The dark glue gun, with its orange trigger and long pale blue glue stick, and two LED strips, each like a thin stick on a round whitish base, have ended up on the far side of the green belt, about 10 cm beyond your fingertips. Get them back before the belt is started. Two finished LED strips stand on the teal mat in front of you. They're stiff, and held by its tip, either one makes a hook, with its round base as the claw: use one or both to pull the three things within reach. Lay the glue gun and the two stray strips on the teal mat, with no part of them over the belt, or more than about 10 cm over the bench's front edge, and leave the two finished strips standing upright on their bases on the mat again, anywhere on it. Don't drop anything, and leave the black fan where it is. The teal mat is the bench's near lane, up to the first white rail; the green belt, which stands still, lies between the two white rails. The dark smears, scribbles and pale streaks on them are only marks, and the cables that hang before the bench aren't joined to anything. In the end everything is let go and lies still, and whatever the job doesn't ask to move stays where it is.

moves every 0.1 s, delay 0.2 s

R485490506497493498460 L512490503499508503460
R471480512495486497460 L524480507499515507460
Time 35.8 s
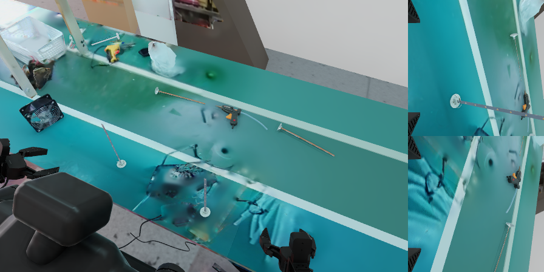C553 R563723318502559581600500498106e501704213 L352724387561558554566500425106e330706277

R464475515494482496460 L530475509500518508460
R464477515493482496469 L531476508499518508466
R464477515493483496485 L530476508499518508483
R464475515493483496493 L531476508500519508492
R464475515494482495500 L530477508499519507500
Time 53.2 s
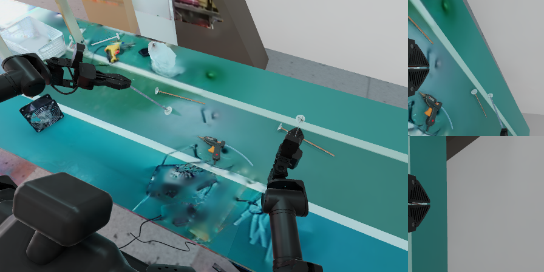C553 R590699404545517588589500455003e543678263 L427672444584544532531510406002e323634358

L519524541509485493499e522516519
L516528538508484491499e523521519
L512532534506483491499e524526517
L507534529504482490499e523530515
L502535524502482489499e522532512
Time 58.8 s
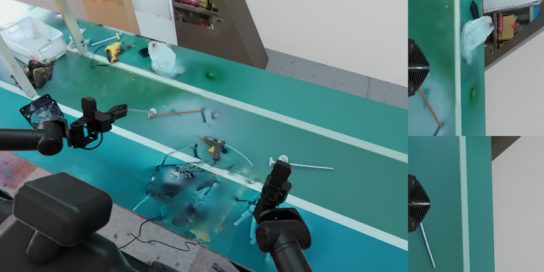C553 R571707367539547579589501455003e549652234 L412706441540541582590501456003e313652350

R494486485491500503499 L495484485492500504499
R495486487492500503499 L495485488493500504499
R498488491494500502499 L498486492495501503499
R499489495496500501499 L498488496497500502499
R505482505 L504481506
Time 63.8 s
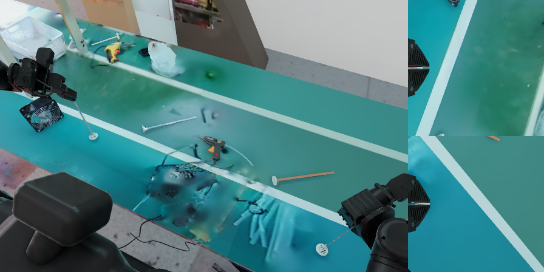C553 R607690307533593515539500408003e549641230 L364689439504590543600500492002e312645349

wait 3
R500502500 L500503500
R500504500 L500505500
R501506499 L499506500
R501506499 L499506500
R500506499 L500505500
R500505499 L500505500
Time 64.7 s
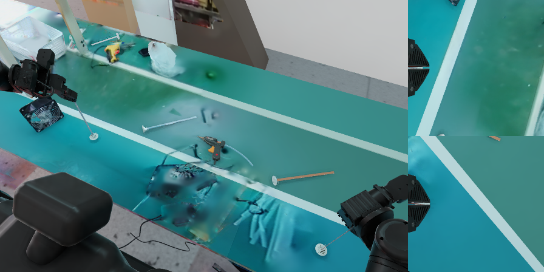C553 R608692307533593515539501408003e549641230 L364691439504590543600500492002e312645349

R500505499 L500505500
R500505499 L499505499
R500505499 L500505499
R501505499 L500505500
R500505499499500500499 L500505500
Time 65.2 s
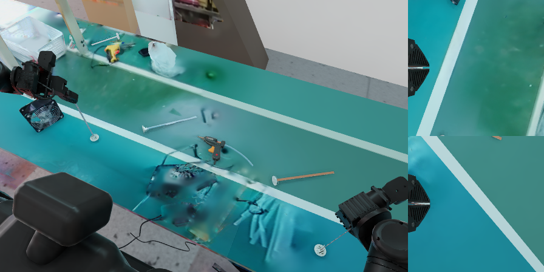C553 R607694307533593515539501408003e549641229 L364693439504590543600500492002e311646348

R500506499 L499505500
R500506499 L499505500
R500505499 L500505499
R501502499 L500503499
R501502499
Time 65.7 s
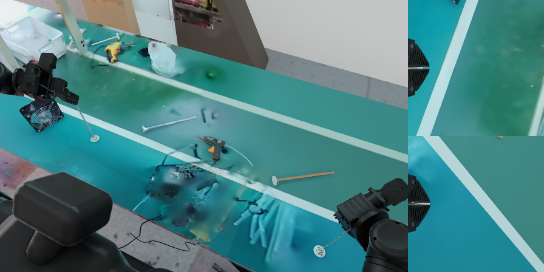C553 R607696307533593515539500408003e549641229 L364695439504590543600500492002e311646348

R501502499
R500502499
R500502499
hold
R500502499
R500502499
R501501499499500501531 L500500500500501500531
R501501499499500501531 L500499500500501500531
R502480502503500494524 L500480503507500500525
R505460503506500487509 L500460507514500499510
R511454505506500486500 L503454512515501498500
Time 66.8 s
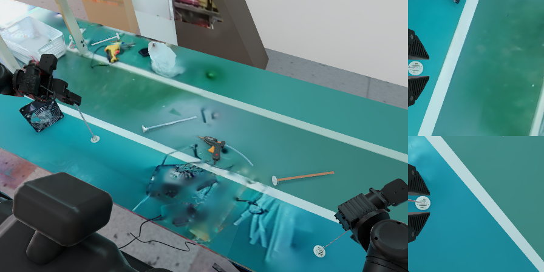C553 R608692307538591516539500408031e548640228 L363691440503588548600501492030e310646347

R515459507506500488500 L504459517513501498500
R510476505504500494500 L503477511508500499500
R503490502 L502491503
R501498500 L501498499
L500499500
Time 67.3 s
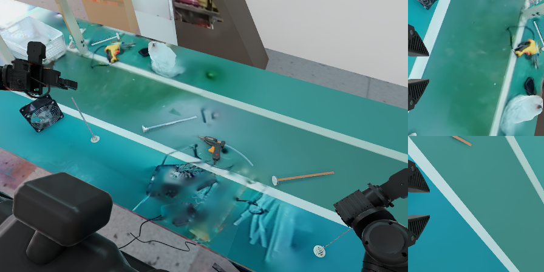C553 R612679308550584521539500408032e547638224 L364679444505579561600500492032e308645344

hold
hold
hold
hold
hold
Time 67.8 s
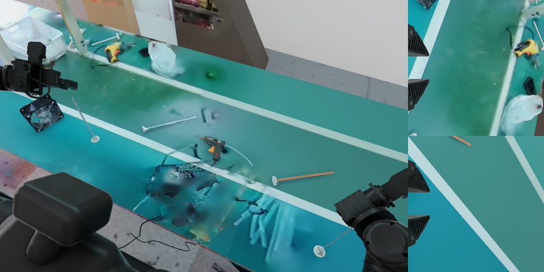C553 R613679308550584521539500408032e547638224 L364678444505579561600500492032e309645345

hold
L503501502e502499502
L511506506499503500500e505499507
L522515511499505500500e510498514
L531524515498507501500e515498519
L540533516497509501500e520497524
L546538518498511502500e525497527
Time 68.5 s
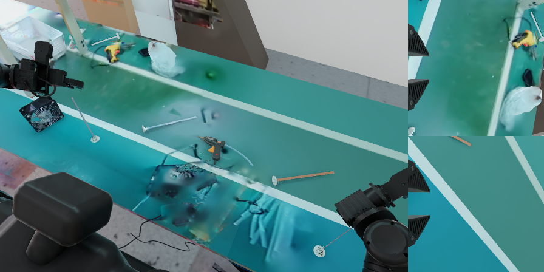C553 R613679308550584521539500408032e547638225 L376684449511580560598500482032e315644351

L549542518498513503500e530496528
L554545515497515504500e535496530
L553548512498516506500e539496529
L552550508499518507500e542497527
L548552503498519509500e544497524
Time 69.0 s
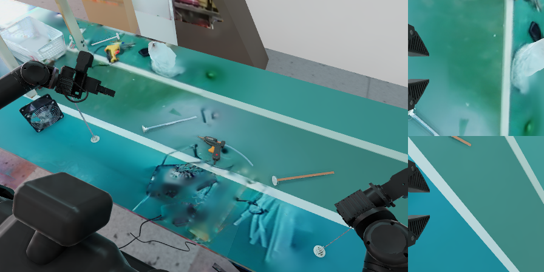C553 R613679308550584521539500408032e547638225 L404705457522582553589506455032e332642365

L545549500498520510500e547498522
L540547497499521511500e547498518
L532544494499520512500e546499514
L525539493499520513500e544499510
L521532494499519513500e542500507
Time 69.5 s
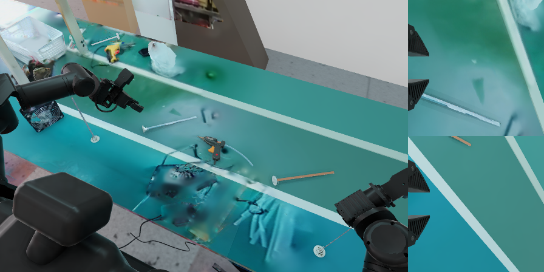C553 R613679308550584521539500408032e547638225 L427728455525587542563518424032e354641374

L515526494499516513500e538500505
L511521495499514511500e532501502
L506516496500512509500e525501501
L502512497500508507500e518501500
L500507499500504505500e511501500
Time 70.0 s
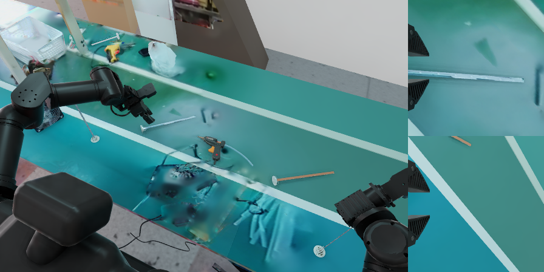C553 R613679308550584521539500408032e547638225 L435738452520592535536526411032e370641376

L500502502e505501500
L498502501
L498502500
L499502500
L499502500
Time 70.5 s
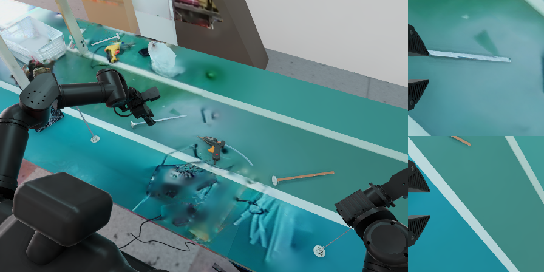C553 R613679308550584521539500408032e547638225 L436739452517592535532528409032e373641376

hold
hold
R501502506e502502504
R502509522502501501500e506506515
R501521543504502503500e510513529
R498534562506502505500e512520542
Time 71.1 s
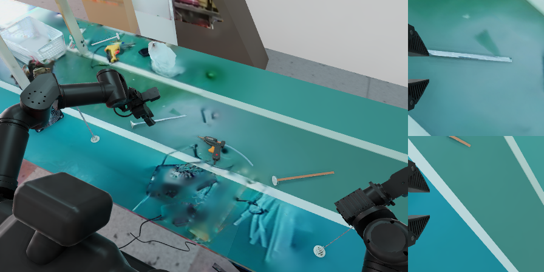C553 R613680312550584522538502408032e548641230 L435740452517592534532528409032e374641376

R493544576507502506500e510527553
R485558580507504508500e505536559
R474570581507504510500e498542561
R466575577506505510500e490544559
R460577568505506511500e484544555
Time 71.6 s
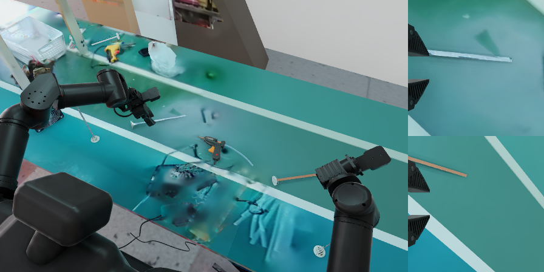C553 R609703349542585530531518407032e550654253 L435740452517592534532528409032e374641376

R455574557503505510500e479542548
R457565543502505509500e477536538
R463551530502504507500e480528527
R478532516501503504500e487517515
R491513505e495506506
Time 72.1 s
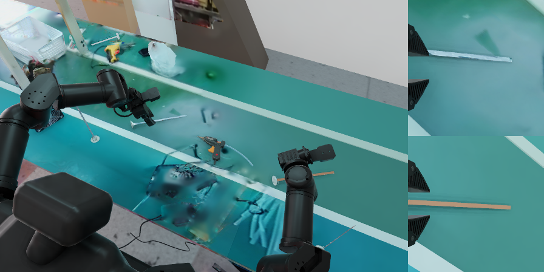C553 R589736376532589532519527406032e543671275 L435740452517592534532528409032e374641376

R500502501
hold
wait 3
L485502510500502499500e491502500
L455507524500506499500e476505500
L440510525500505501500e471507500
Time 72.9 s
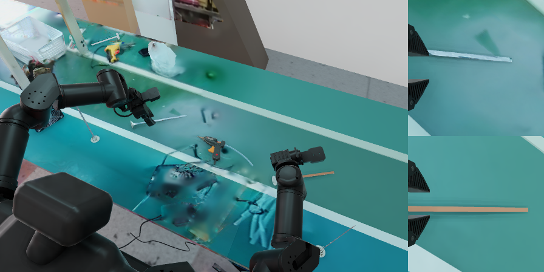C553 R587740378531590532517528405032e541675278 L435739453519592534530527409032e372642376

L462508512e484504500
L495502501
L503500499
hold
hold
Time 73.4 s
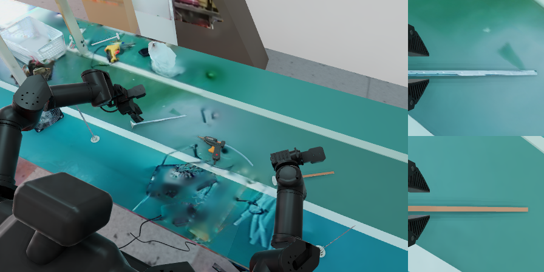C553 R587740378531590532517528405032e541675278 L420742459519592533526528407032e366644376

hold
L501508502e504506501
L503526506e513521501
L504542505e520533500
L502538502e517529499
L499519500e507514499
L499504501
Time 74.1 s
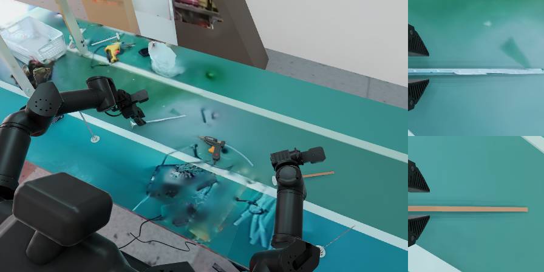C553 R587740378531590532517528405032e541675277 L421755461519592533525527407032e371651377

hold
hold
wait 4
R502510502e497502505
R506532507e491505515
R504550508e485507523
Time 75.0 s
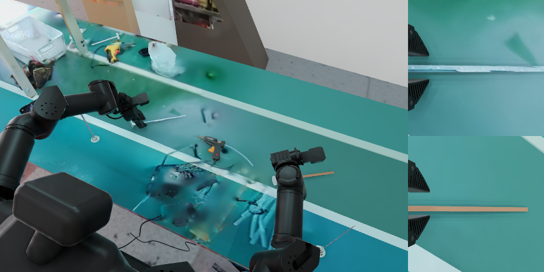C553 R588740378531589532517528406032e540675279 L421756461519592533526528407032e372654376

R501544504e487506520
R499520501e493503510
R498503501
R497499502
R498500501
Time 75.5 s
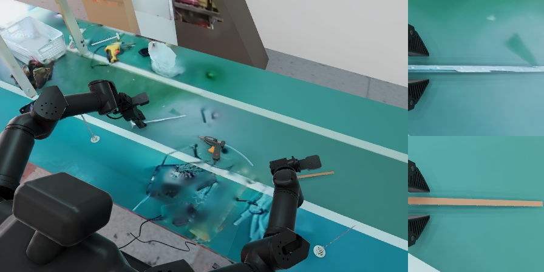C553 R590755380531590532517528405032e536677285 L421756461519592533526528407032e372654376

R498501500
R498501500
R498500501
hold
hold
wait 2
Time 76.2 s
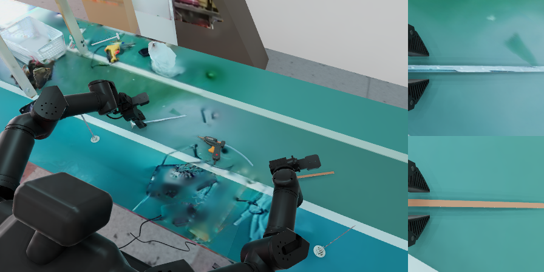C553 R589755380531590532517528405032e536677285 L421756461519592533526528407032e372654376

R500500500500500500469 L500500500500500500468
R500500500500500500469 L500500500500500500468
R500500500500500500478 L500500500500500500478
R500500500500500500492 L500500499500500500492
R500500500500500500492 L500500500500500500492
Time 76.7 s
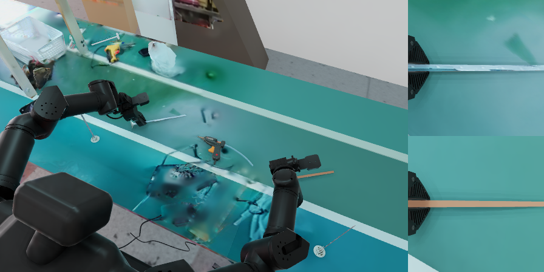C553 R589755380531590532517528405009e537677284 L421755461519592533526528407009e371652376

R500500500500500500492 L500500500500500500492
R496490495 L498489494
R492479490499500500492 L495479488499501500492
R484472477498501499492 L489470474498503499492
R474471467497502499492 L484468461497505499492
R468472462496501500492 L481468454495506499492
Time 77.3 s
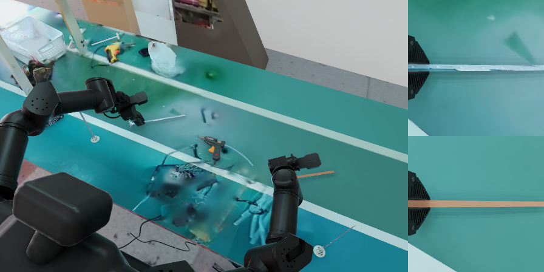C553 R586748376531590529516526405009e539677277 L419749456520593531524526407009e363646375

R468472462496501500492 L484467454496506499492
R469471463496501499492 L483467454496505499492
R468472462496501499492 L483467454496505499492
R473476468497501499492 L485472462497505499492
R478480473498501499492e509480481 L488477468498504499492
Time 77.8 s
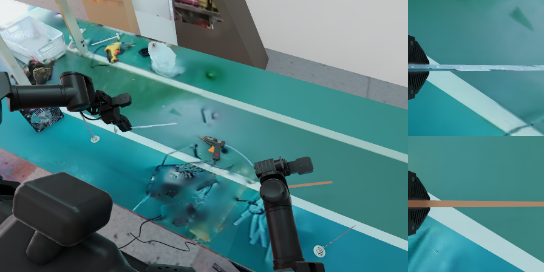C553 R568731354533592520512517402009e545674259 L408732430525595520515517403009e339633368

R480482477498501500492e509478485 L489480472498503500492
R483483477497501499492 L490481474498503500492
R490491488 L494489486
R496498496 L498496496
R500501498
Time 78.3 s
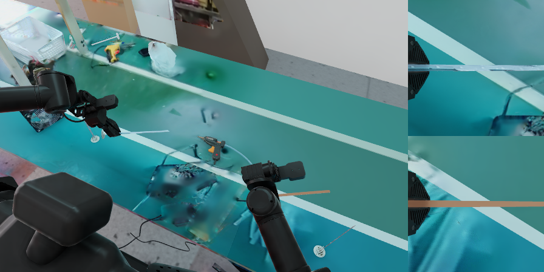C553 R560724346534592517511514402009e548669252 L404724419526595516511514402009e328631361

R500501498
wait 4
L495521492e495509499
L485565472e486527496
L477596447e480540492
L480580443496500501492e483533491
L492536468497501500492e493514495
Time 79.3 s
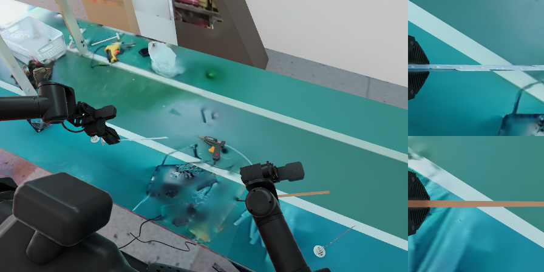C553 R560724345534592517510514402009e548668251 L398745410526595519511516402009e324636359

L501507493
hold
hold
hold
R494521494e498505495
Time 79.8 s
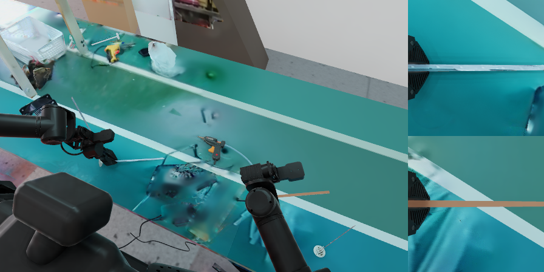C553 R560724345534592517510514402009e548669250 L396754402526595516510514401009e321642358

R480564477e494514484
R464595456e491520474
R463581453496499501492e491516477
R480538473497499501492e496507489
R496508493
hold
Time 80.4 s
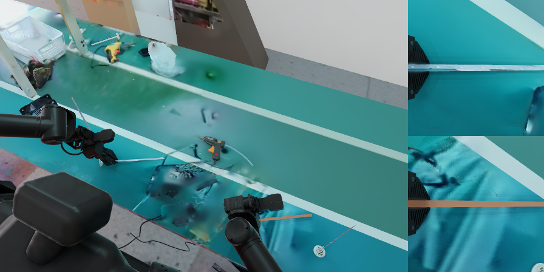C553 R548754331534593517511514402009e545674243 L396754402526595516510514401009e321642358

hold
hold
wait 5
R500499500500500500540 L500499500500500500524
R500499500500500500540 L500499500500500500524
R499484502500498500540 L499484499500498500520
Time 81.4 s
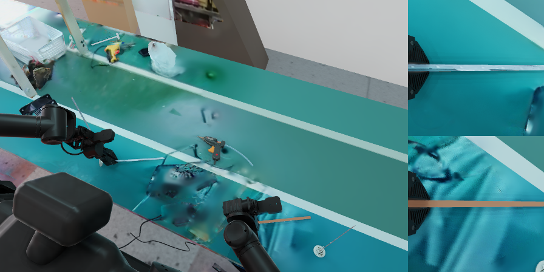C553 R549754331534592517511514402015e545674242 L396754402526595516510514402012e320642357

R498470504500496499540 L499469498500497499508
R496469514502489496540 L501467498501495497500
R492479519503483495530 L501474496501492497500
R491484520503482495516 L499478494501490497500
R492484519502482495505 L499478495501490496500
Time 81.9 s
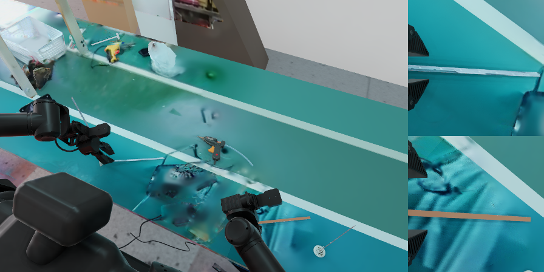C553 R547743336535590524526516405081e547670242 L395743401526595518519513403031e315643352

R491484520502481495500e505487502 L499478495501490496500
R492484520502481494500 L499478496501490497500
R493486516502485495500 L500481497501493497500
R494489513502488497500 L499484498501494497500
R495491511501489497500 L499486496500494498500
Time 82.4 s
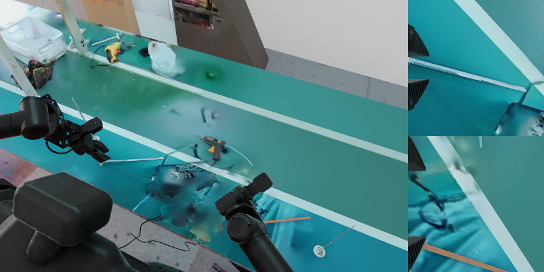C553 R542736346533586539556516419087e549665242 L394733398528593524537512408031e309648346

R496490512501489496500 L499486497501494498500
R498493508501493498500 L500491500501497499500
R500497503 L500497500
hold
hold
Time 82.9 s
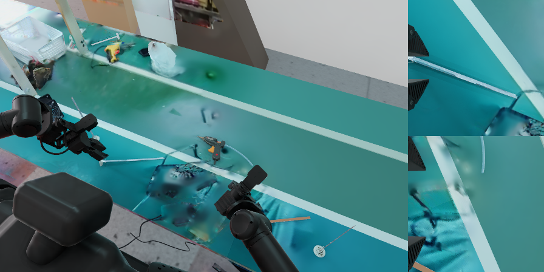C553 R540732350530584545568515428087e549663243 L394729397528592526544511411031e307650343

hold
R499502506501499500500e500503503
R496506522503496500500e499509513
R488512544505491501500e497517526
R479515563507486501500e494521540
R470516575508481499500e491519552
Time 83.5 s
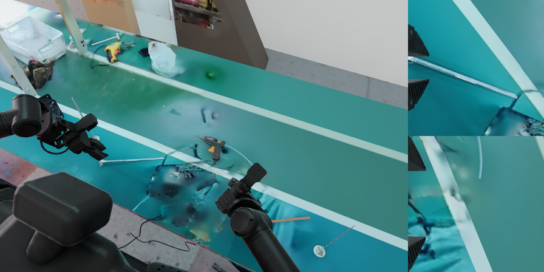C553 R538734360526582551572518433087e548666250 L393729397528592526544512411031e308650343

R461515580506478496500e488513562
R456512579504476493500e484504569
R457506574503474490500e480494568
R465502563501476487500e479486562
R474498551500480486500e479482553
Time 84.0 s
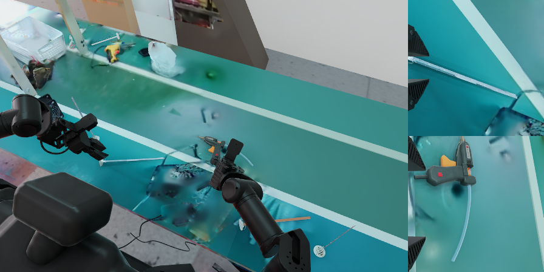C553 R519742399508575566594516471087e542671277 L393729397528592526544512411031e307650343

R483495537499485488500e482482540
R493496521499491492500e489487524
R499498509500497497500e495494509
hold
R499502499
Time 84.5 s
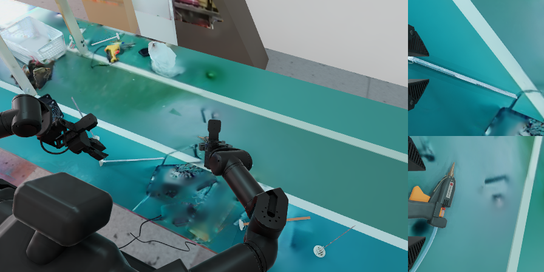C553 R512740415505574567600500493087e535665295 L393729397528592526544512411031e307650343

R498501500
R498501500
hold
hold
hold
R500510504e495504505
